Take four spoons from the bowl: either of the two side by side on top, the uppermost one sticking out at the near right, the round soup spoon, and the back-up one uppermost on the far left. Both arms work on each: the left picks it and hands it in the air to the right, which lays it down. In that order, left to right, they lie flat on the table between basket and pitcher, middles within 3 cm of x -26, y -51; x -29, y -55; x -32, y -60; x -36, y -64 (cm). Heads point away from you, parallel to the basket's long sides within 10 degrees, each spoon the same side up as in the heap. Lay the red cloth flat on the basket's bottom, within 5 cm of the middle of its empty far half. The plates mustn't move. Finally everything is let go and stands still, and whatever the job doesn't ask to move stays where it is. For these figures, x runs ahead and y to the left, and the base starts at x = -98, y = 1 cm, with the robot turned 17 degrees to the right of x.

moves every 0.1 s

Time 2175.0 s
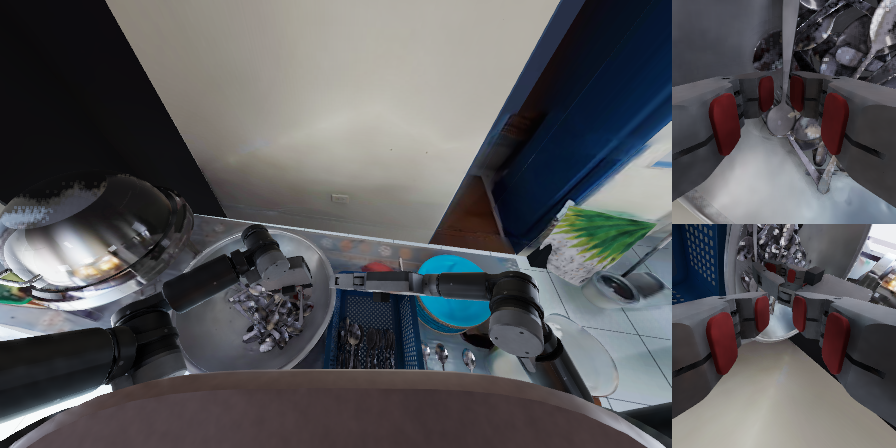C550 R500657323428562531432430480031e597625245 L466708333514599505401514491023e416604280 E500550

L499503502499503497500
L499503501499503497500
R500501500500500500506 L499503501499503497505
L499503501499503498500
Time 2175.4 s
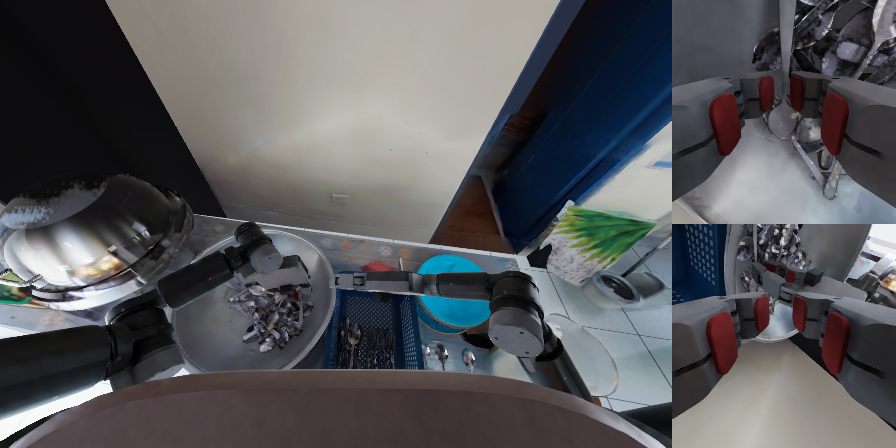C550 R500657323428562531432430480032e597625245 L466709333518598503402518495024e413604281 E500550

L499502501500502498500
L499502501e492499503
L499503501500501499505e495498504
L499503501
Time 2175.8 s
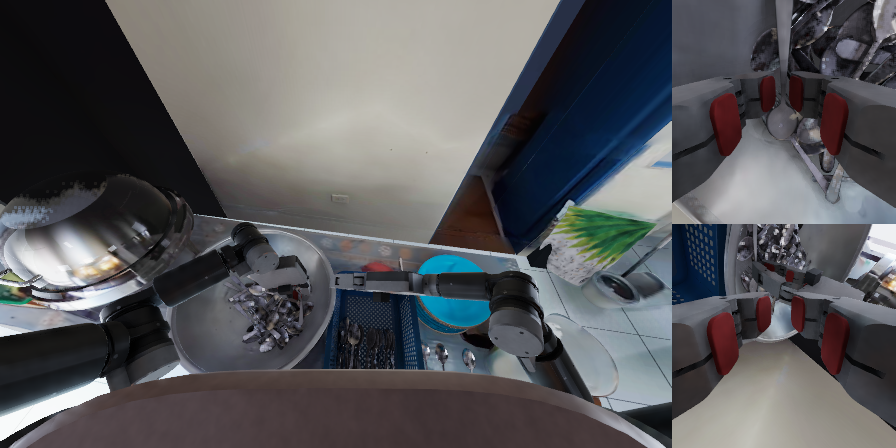C550 R500657323428562531432430480027e597625245 L465711333520598502402520497021e411603282 E500550

L500503500
R500500500500500500506 L500503500
hold
hold
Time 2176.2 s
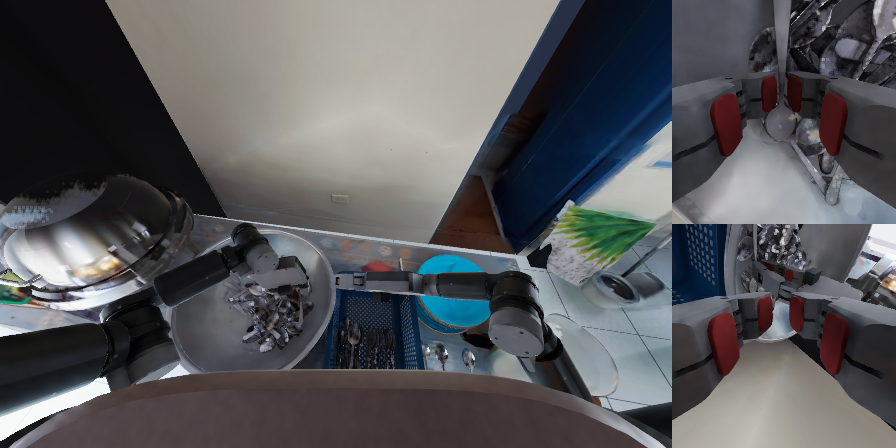C550 R500657323428562531432430480029e597625245 L465711334520598502402520497020e411603282 E500550

R501501500500500500506
hold
hold
R500500500500500500505
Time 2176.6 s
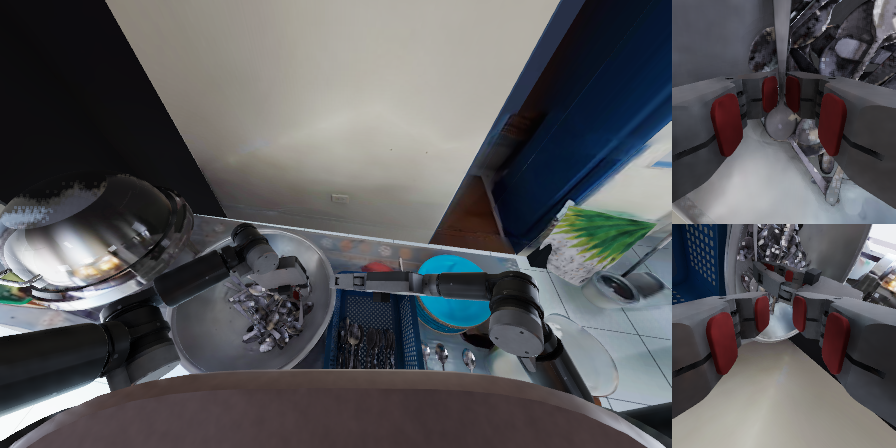C550 R500658323428562531432430480032e597625245 L465711334520598502402520497021e411603282 E500550

L500500500500500500505
hold
hold
hold
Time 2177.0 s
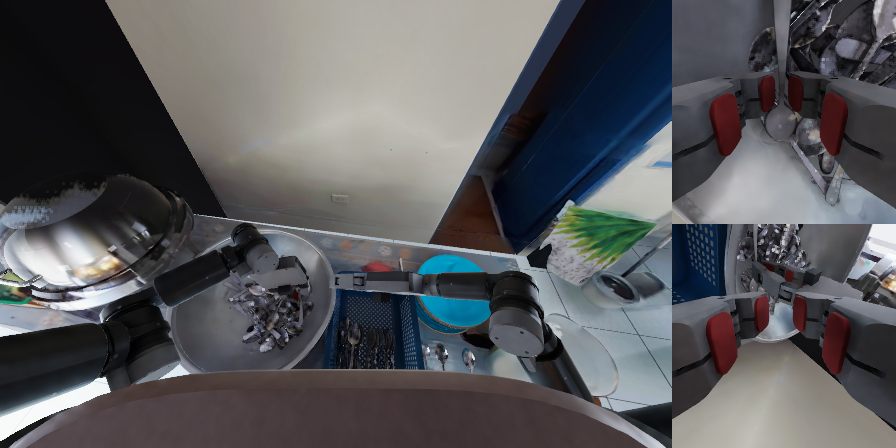C550 R500658323428562531432430480033e597625245 L465711334520598502402520497022e411603282 E500550

hold
hold
R500501500500500500506
hold
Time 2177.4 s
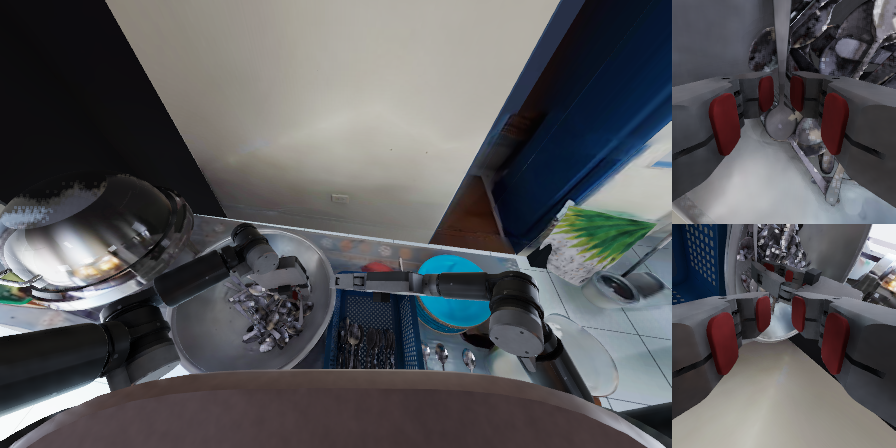C550 R500658323428562531432430480027e597625245 L465711334520598502402520497024e411603282 E500550

hold
R500500500500500500507
hold
hold
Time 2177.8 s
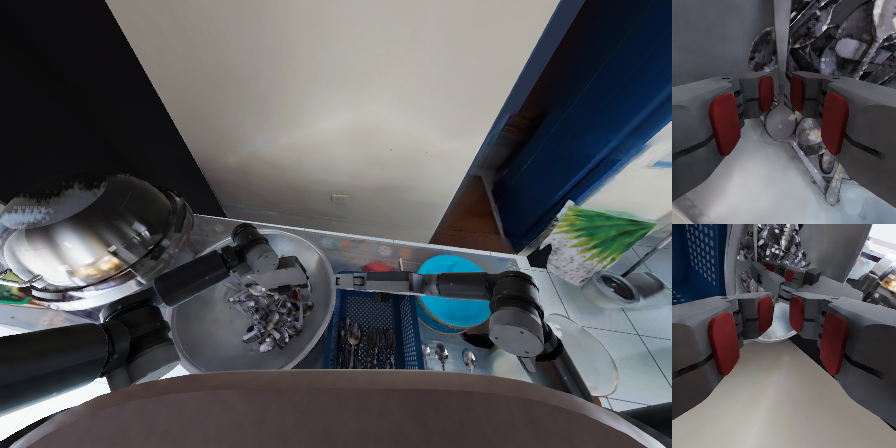C550 R500657323428562531432430480029e597625245 L465711334520598502402520497023e411603282 E500550

R500501500500500500505
hold
L500501500500500500505
R500500500500500500505
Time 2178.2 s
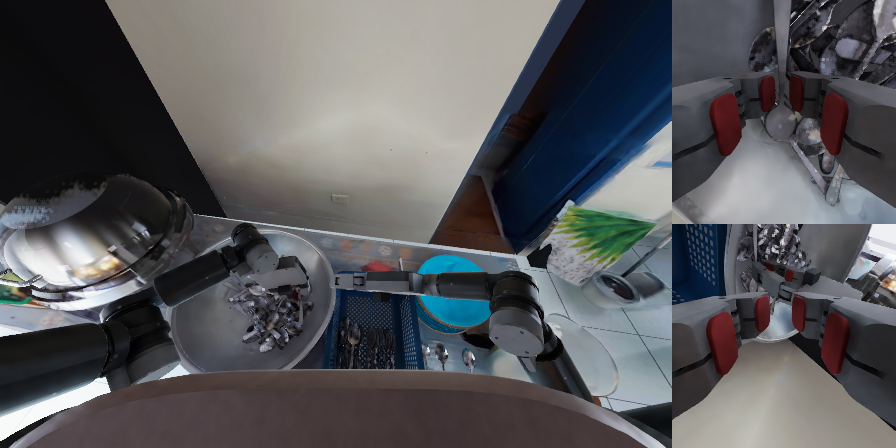C550 R500657323428562531432430480032e597625245 L465711334520598502402520497021e411603282 E500550

hold
hold
hold
hold
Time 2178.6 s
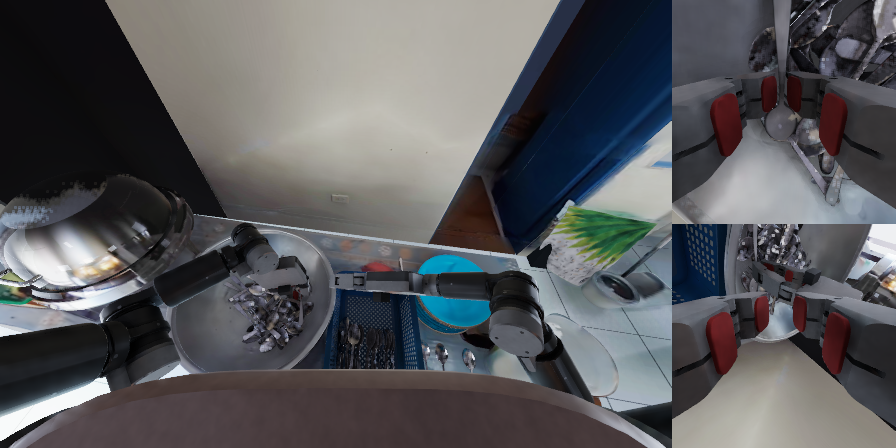C550 R500657323428562531432430480032e597625245 L465711334520598502402520497020e411603282 E500550

hold
L500500500500500500505
R500501500500500500507
hold
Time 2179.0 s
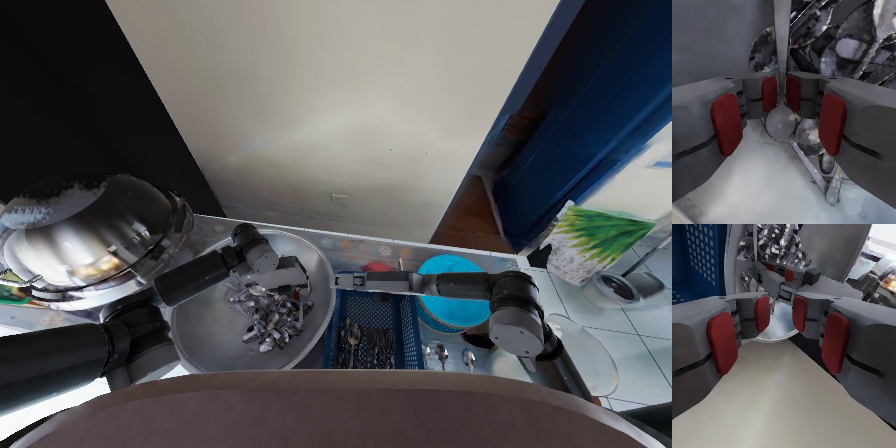C550 R500657323428562531432430480032e597625245 L465711334520598502402520497019e411603282 E500550

L501500500500500500505
R500500500500500500505
hold
hold
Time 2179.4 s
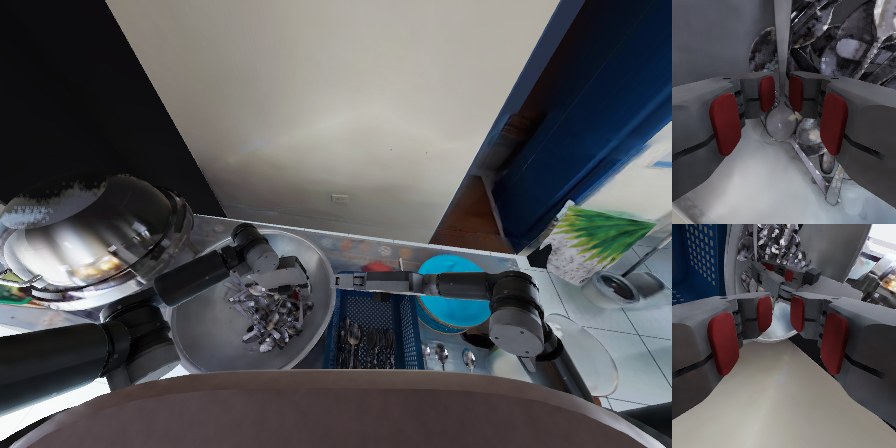C550 R500657323428562531432430480027e597625245 L465711334520598502402520497024e411603282 E500550

hold
R500501500500501500505
hold
L500501500500500500505
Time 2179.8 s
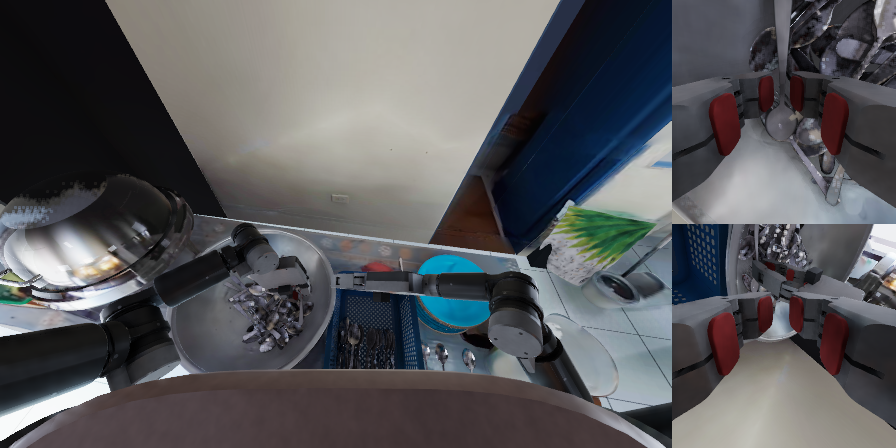C550 R500658324428562531431430480025e597625245 L465711334520598502402520497025e411603282 E500550

R500500500500500500506
hold
hold
R501501500500500500506
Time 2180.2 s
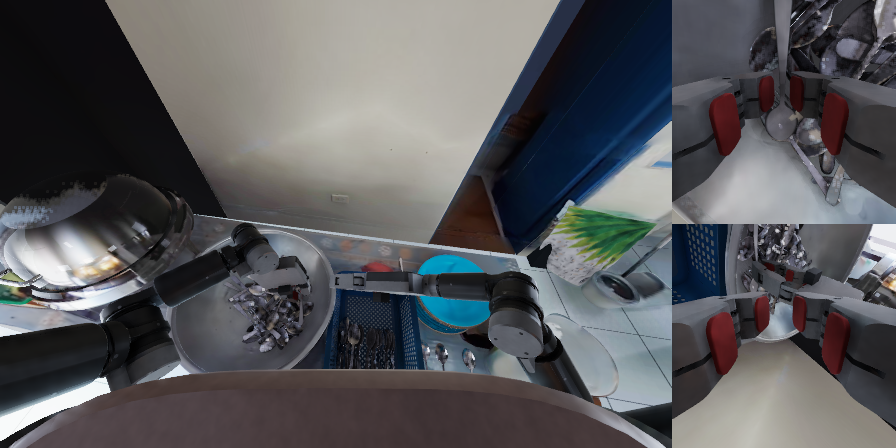C550 R500658323428562531432430480032e597625245 L465711334520598502402520498022e411603282 E500550

hold
hold
hold
hold
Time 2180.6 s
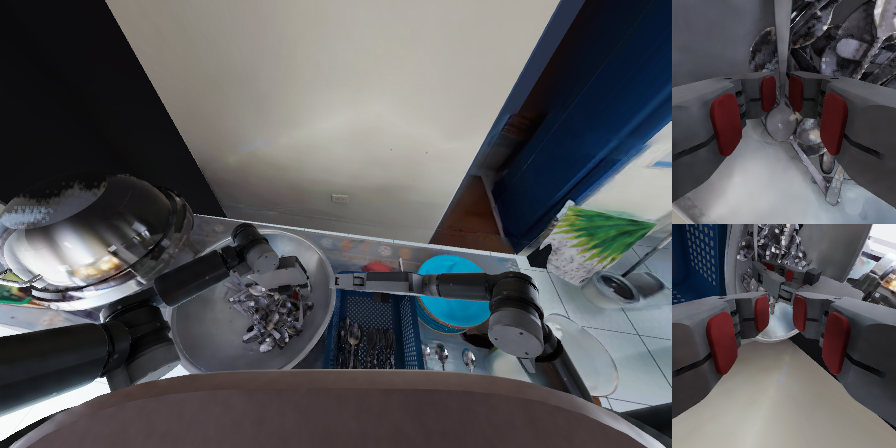C550 R500658323428562531432430480032e597625245 L465711334520598502402520498022e411603282 E500550

hold
hold
R500500500500500500505
hold
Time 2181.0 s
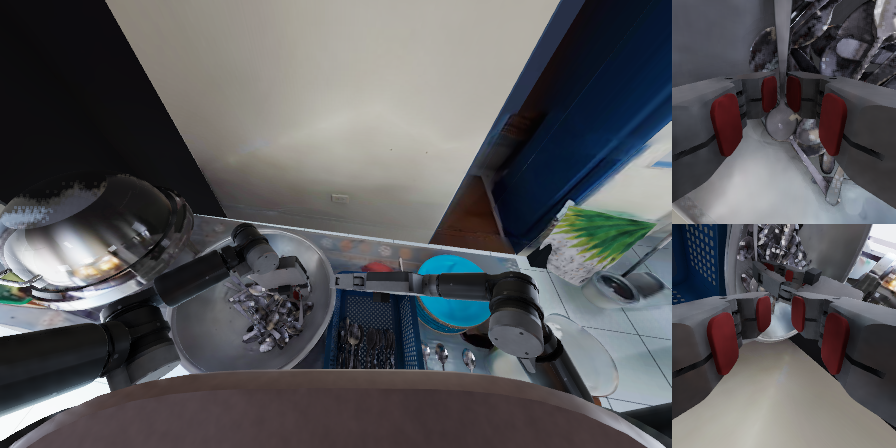C550 R500657323428562531432430480028e597625245 L465711334520598502402520498021e411603282 E500550

hold
R500501500500500500505
hold
hold
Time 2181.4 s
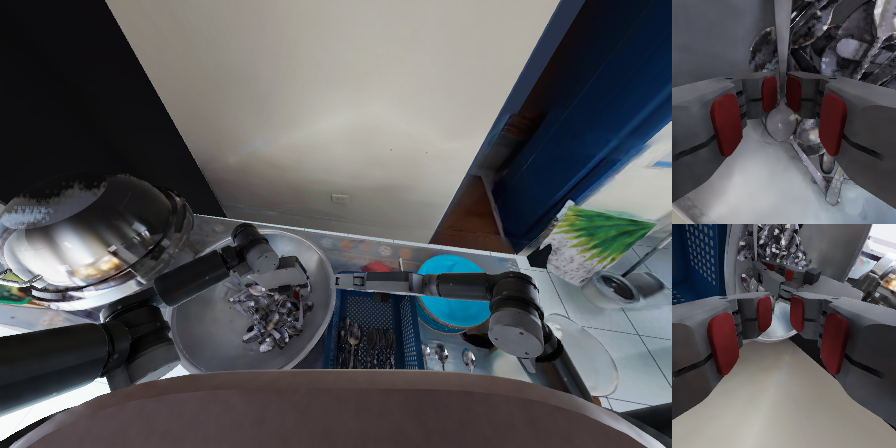C550 R500657323428562531432430480026e597625245 L465711334520598502402520498019e411603282 E500550

R500500500500500500506 L500500500500500500505
hold
hold
R500501500500500500505 L500501500500500500505
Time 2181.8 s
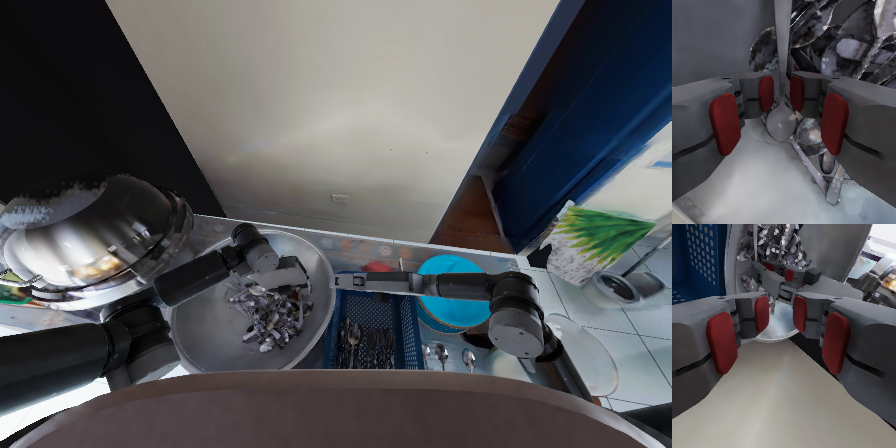C550 R500657323428562531432430480032e597625245 L465711334520598502402520498024e411603282 E500550

hold
hold
R500500500500500500507
hold
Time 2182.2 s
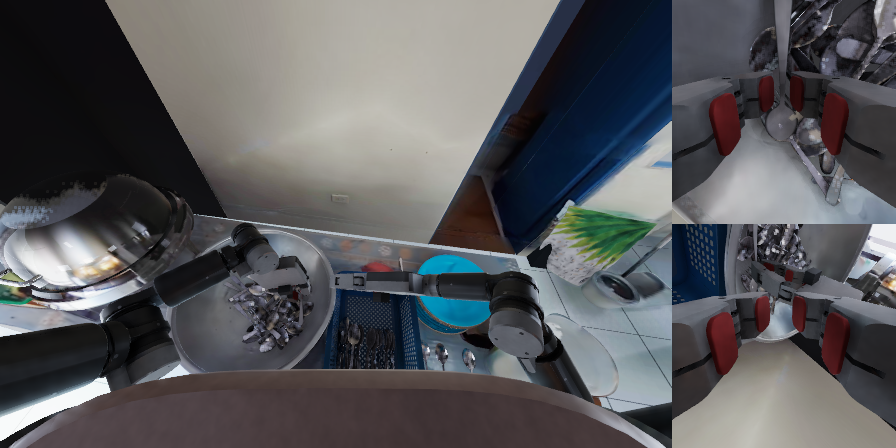C550 R500657323428562531432430480028e597625245 L465711334520598502402520498022e411603282 E500550

hold
R500501500500500500506
hold
hold
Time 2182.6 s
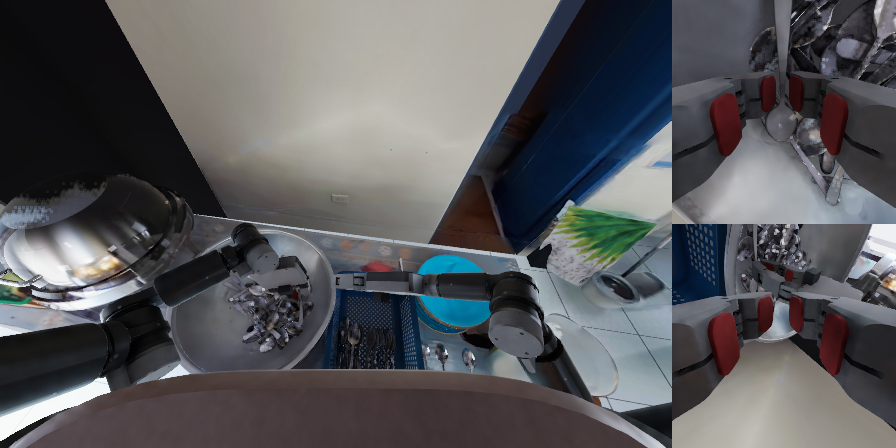C550 R500657323428562531432430480028e597625245 L465711334520598502402520498021e411603282 E500550

R500500500500500500505
hold
hold
hold
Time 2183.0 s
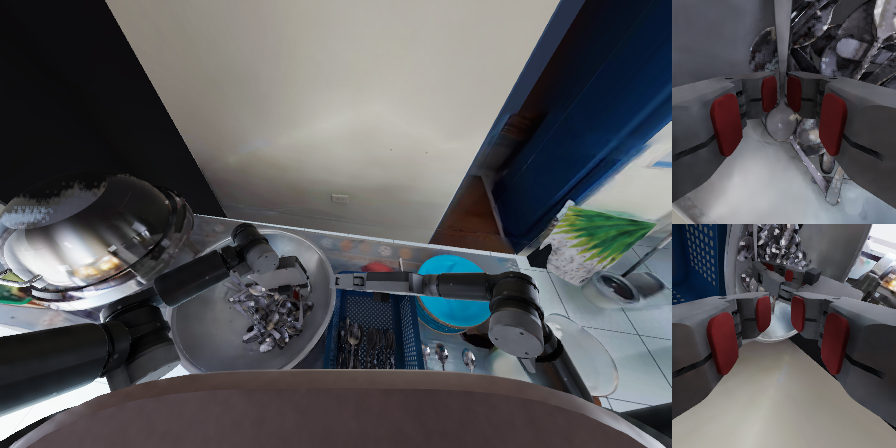C550 R500657323428562531432430480030e597625245 L465711334520598502402520498021e411603282 E500550

R500500500500500500505 L500501500
L501502500
L501502500
R500501500500500500505 L500502500
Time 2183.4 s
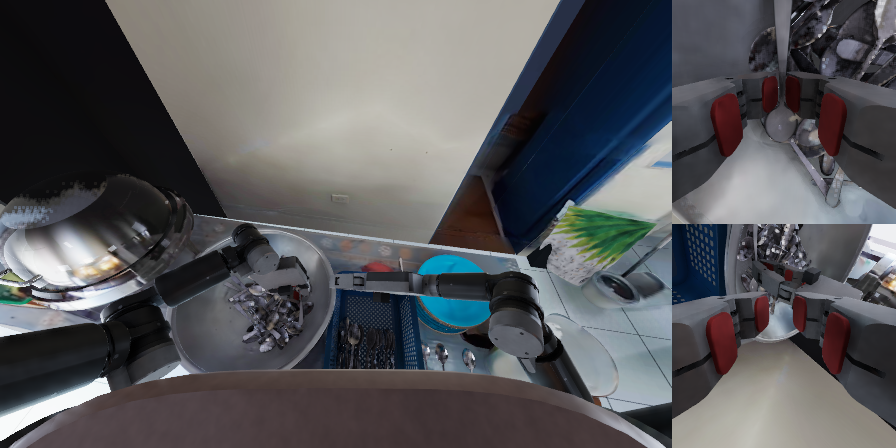C550 R500657323428562531432430480032e597625245 L465712333520598502402520497022e411603282 E500550

L500503500
L501503500
R500500500500500500506 L501502500
L501502500
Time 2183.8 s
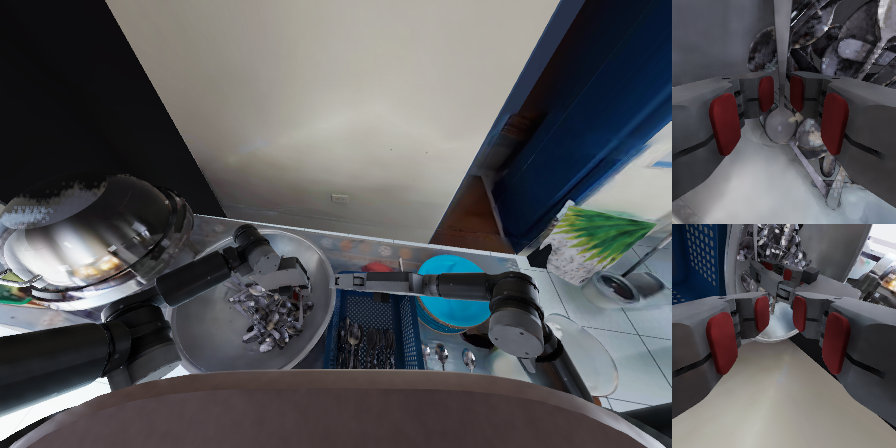C550 R500657323428562531432430480032e597625245 L466713333520598502402520497024e412603282 E500550

L500503500
L500503500
L501503500
L501502500
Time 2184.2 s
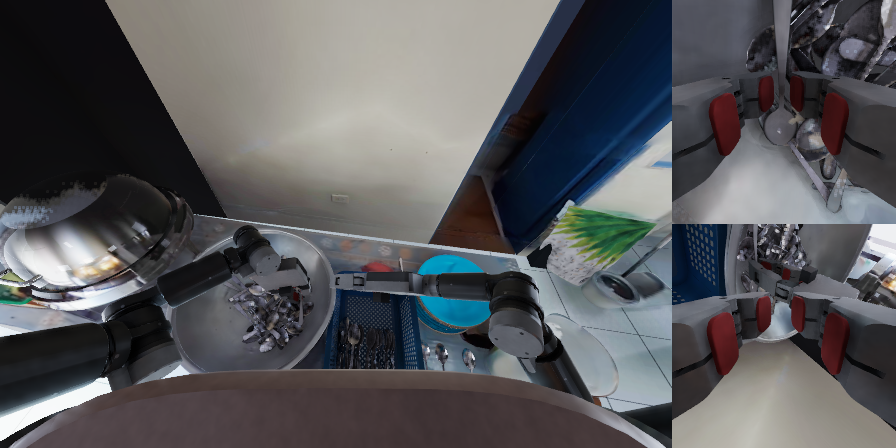C550 R500658323428562531432430480029e597625245 L466714333520598502402520497025e412603282 E500550

L501502500
R500501500500500500506 L501502500
L500502500
L500502500
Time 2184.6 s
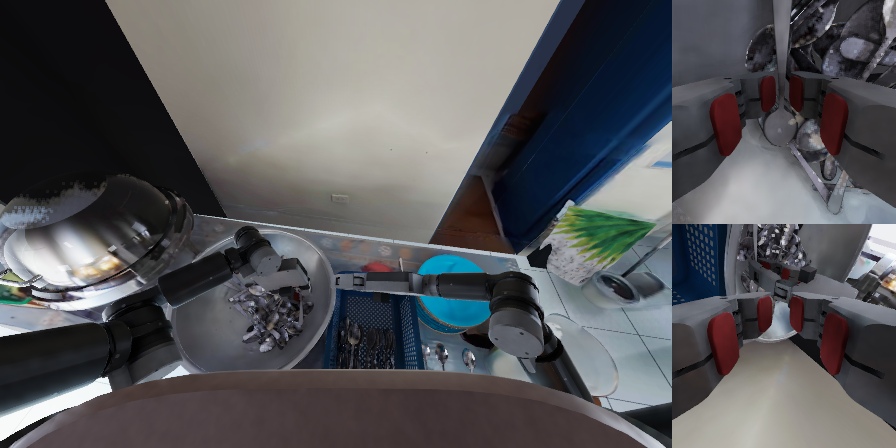C550 R500657323428562531432430480029e597625245 L466714334520598502402520497021e412603282 E500550

R500500500500500500506 L501502500
hold
L500502500
R500501500500500500507
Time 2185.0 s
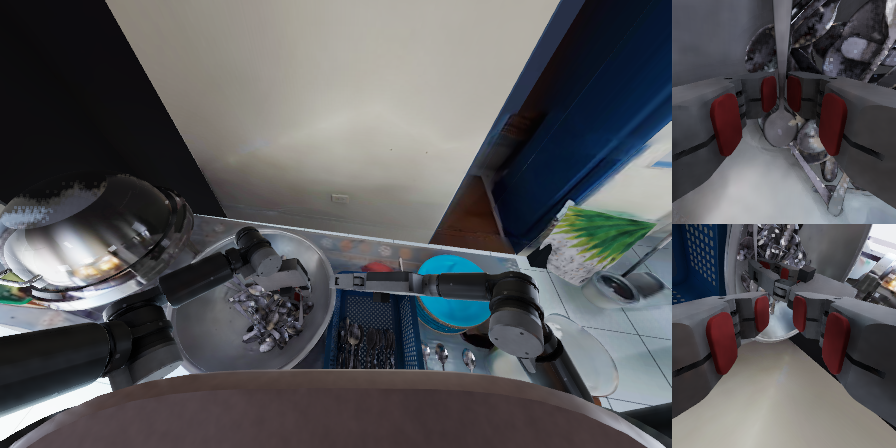C550 R500657323428562531432430480032e597625245 L466715333520598502402520497021e413603282 E500550

hold
L501502500
R500500500500500500505
hold
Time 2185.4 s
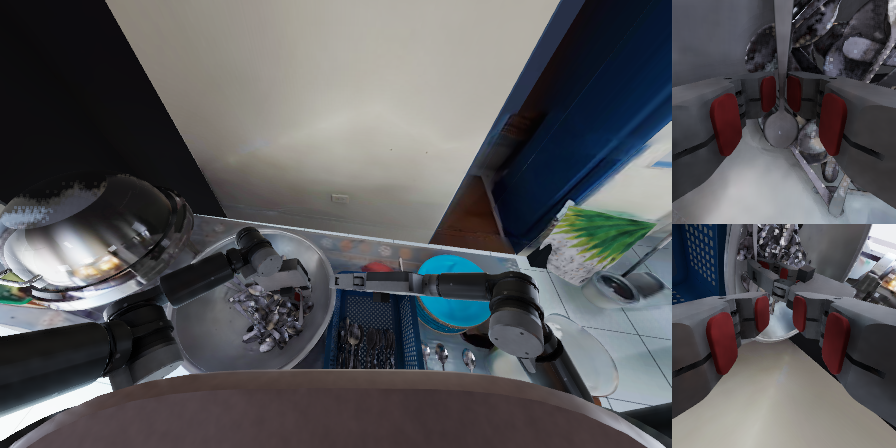C550 R500657323428562531432430480029e597625245 L466715334520598502402520497022e413603282 E500550

L500502500
L500502500
hold
hold
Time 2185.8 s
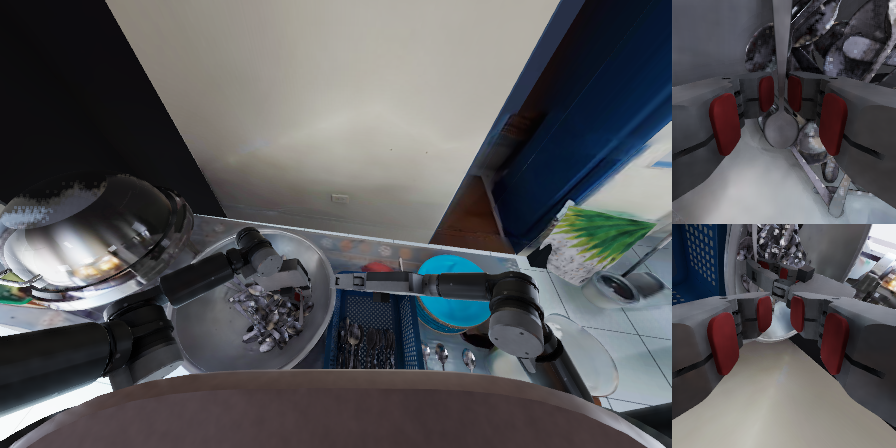C550 R500657323428562531432430480027e597625245 L466715334520598502402520497023e413603282 E500550

hold
R500501500500500500505
hold
hold
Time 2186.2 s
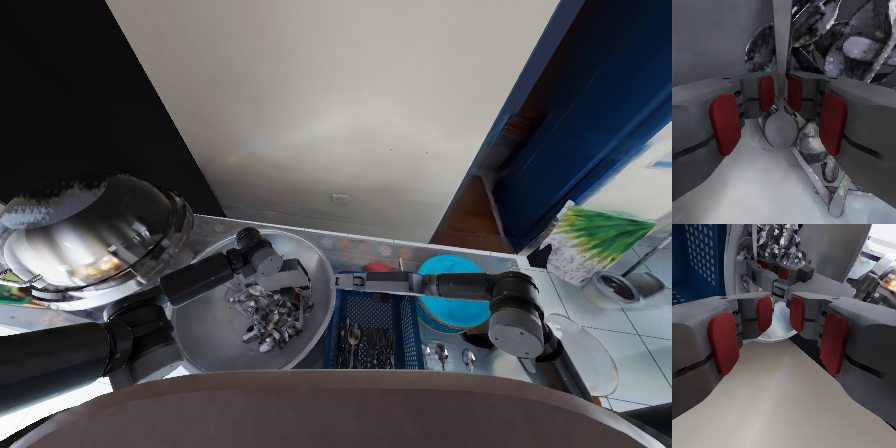C550 R500657323428562531432430480029e597625245 L466715334520598502402520497023e413603282 E500550

R500500500500500500505
L500500500
hold
R500500501500500500505
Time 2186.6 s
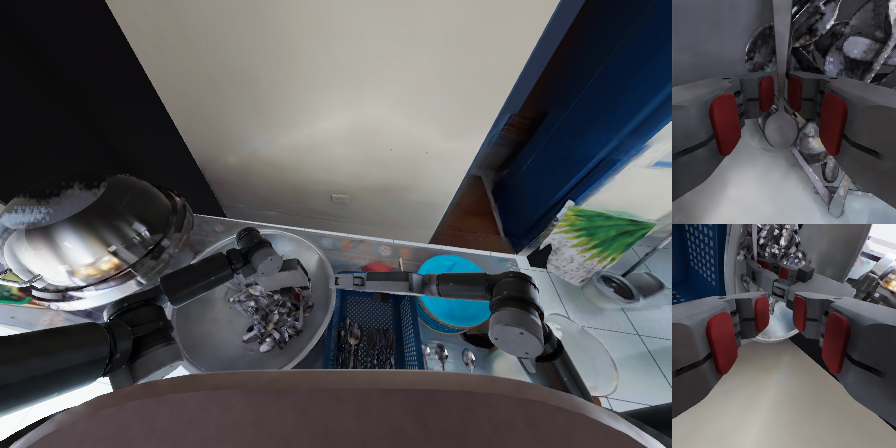C550 R500657323428562531432430480032e597625245 L466715334520598502402520497023e413603282 E500550

hold
hold
R500501500500500500505
hold
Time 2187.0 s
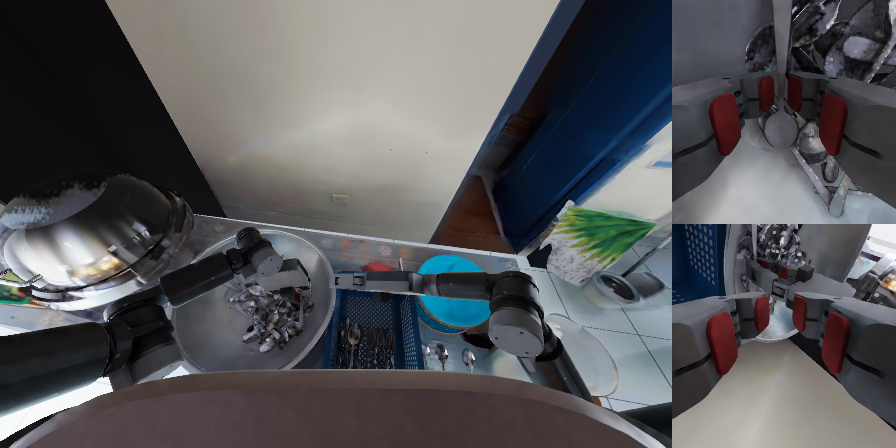C550 R500657323428562531432430480029e597625245 L466715334520598502402520497023e413603282 E500550

hold
hold
R500500499500500500505
R500500500
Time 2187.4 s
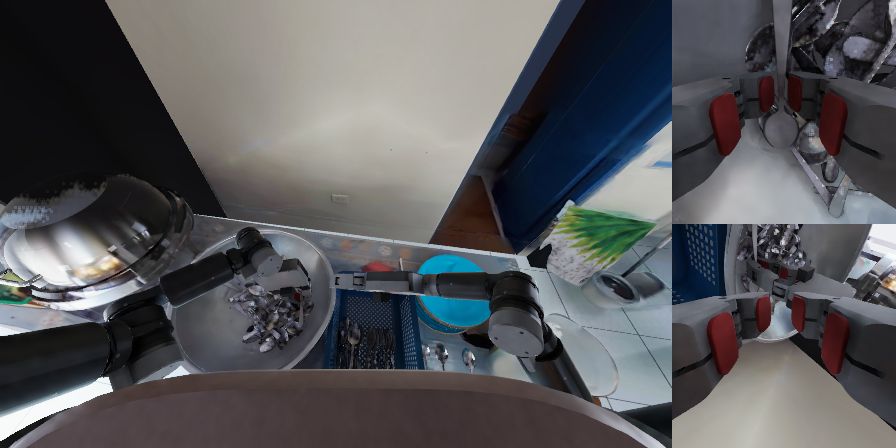C550 R500657323428562531432430480027e597625245 L466715334520598502402520497023e413603282 E500550

hold
R501501500500500500506
hold
hold
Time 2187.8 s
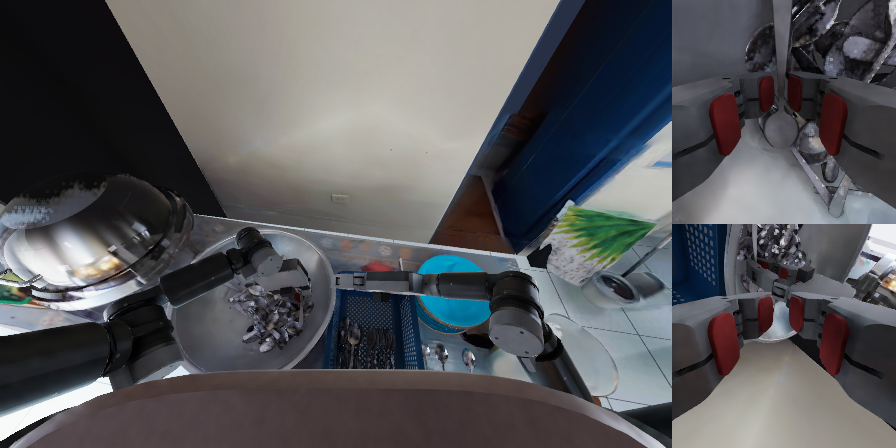C550 R500657323428562531432430480029e597625245 L466715334520598502402520497023e413603282 E500550

R500500500500500500506
hold
hold
R500501500500500500505
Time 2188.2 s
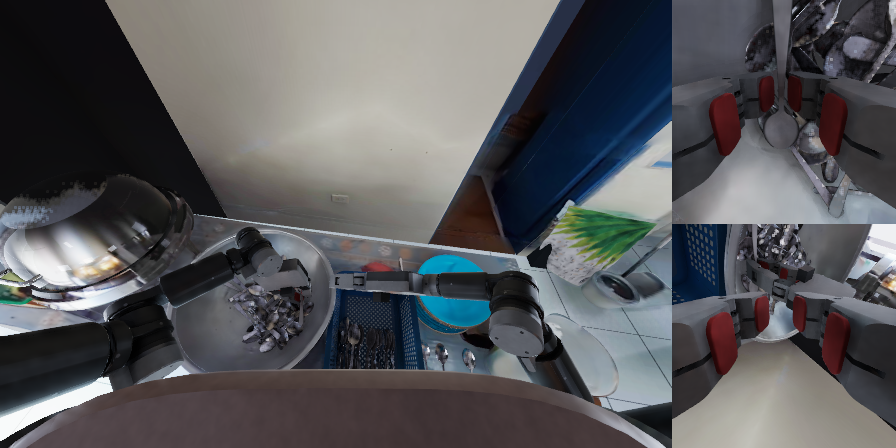C550 R500657323428562531432430480032e597625245 L466715334520598502402520497023e413603282 E500550

hold
hold
R500500500500500500505
hold
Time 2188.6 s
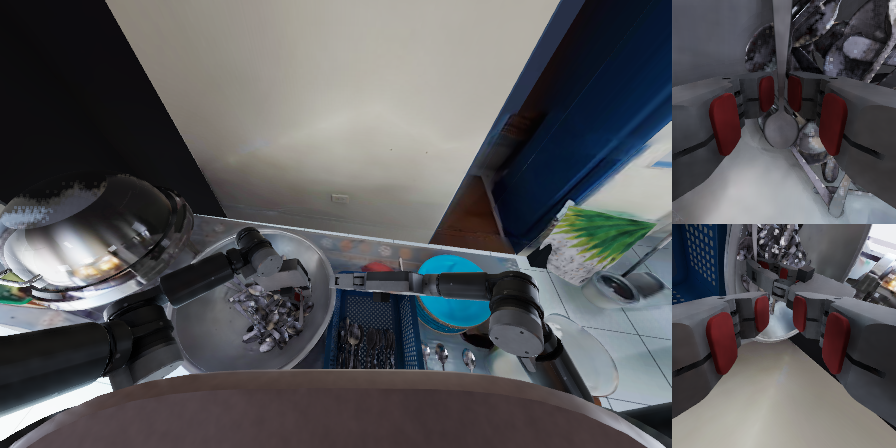C550 R500657323428562531432430480029e597625245 L466715334520598502402520497023e413603282 E500550

hold
hold
hold
hold
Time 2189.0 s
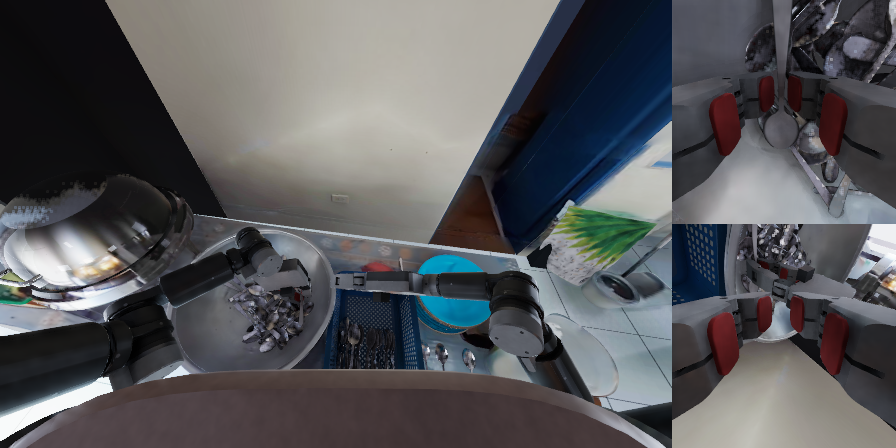C550 R500657323428562531432430480026e597625245 L466715334520598502402520497023e413603282 E500550

hold
hold
hold
hold
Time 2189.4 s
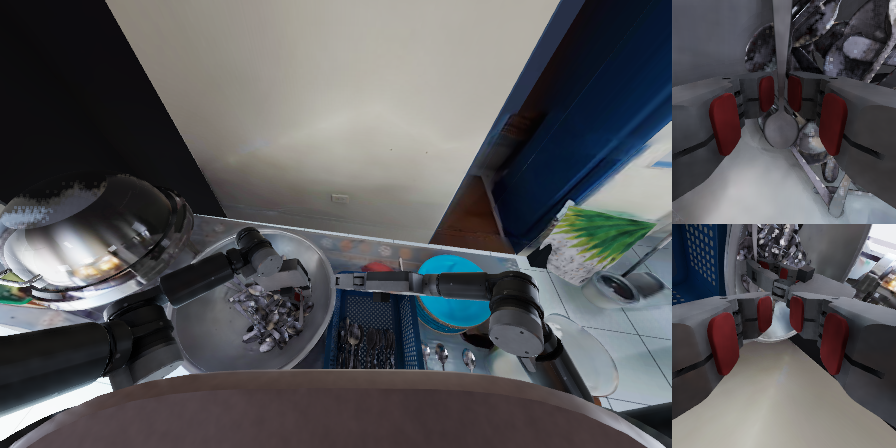C550 R500657323428562531432430480029e597625245 L466715334520598502402520497023e413603282 E500550

R500500500500500500506
hold
hold
R500501500500500500506
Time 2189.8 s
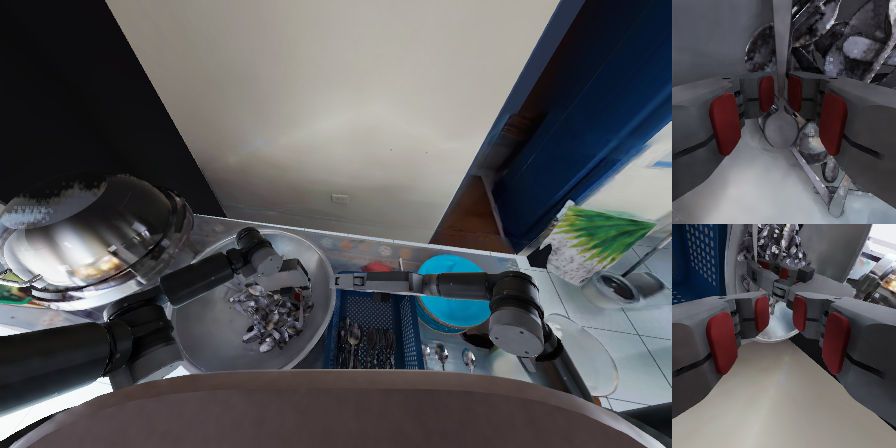C550 R500658323428562531432430480032e597625245 L466715334520598502402520497023e413603282 E500550

hold
hold
R500500500500500500506
hold
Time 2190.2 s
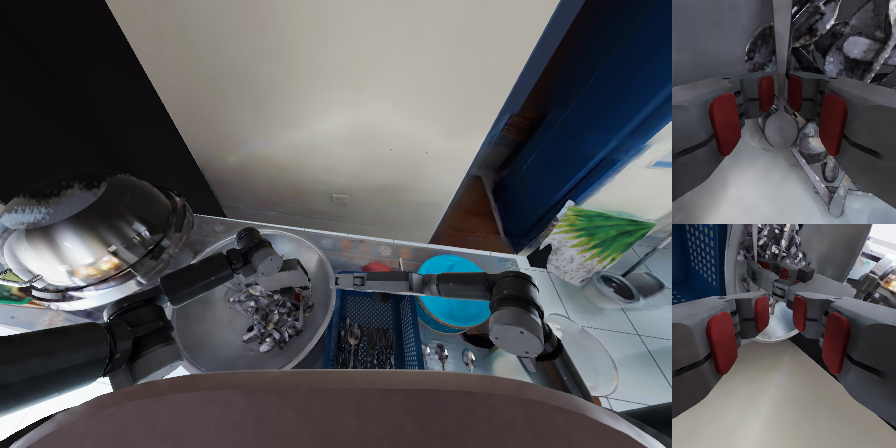C550 R500658323428562531432430480032e597625245 L466715334520598502402520497023e413603282 E500550

hold
hold
hold
hold
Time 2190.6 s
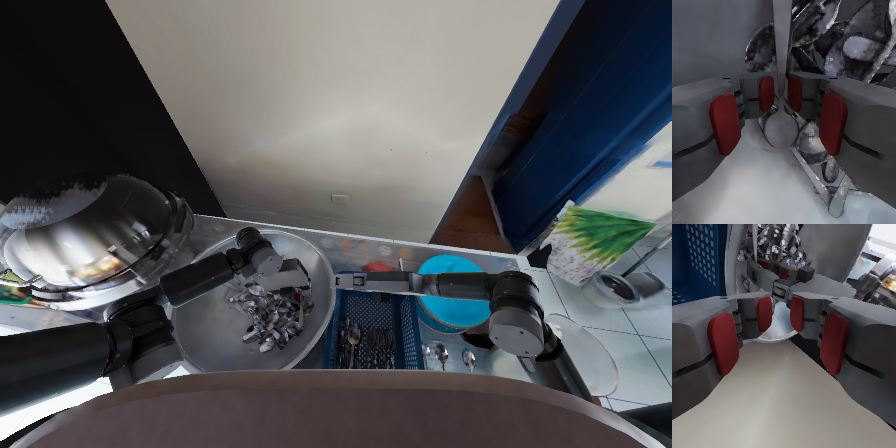C550 R500658323428562531432430480026e597625245 L466715334520598502402520497023e413603282 E500550

hold
hold
hold
hold
